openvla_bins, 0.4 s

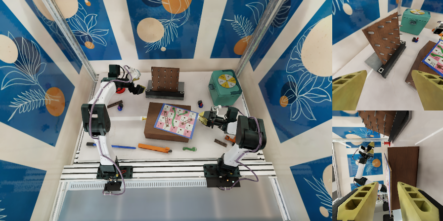R 212 39 975, -93 -24 29, 12 55 83, 36. L -159 -172 1000, 75 -10 65, 51 73 -47, 89. Camera 973, -1 -50 -87

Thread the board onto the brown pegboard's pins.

121 127 130 128 126 123 102 128 128 128 128 128 128 248
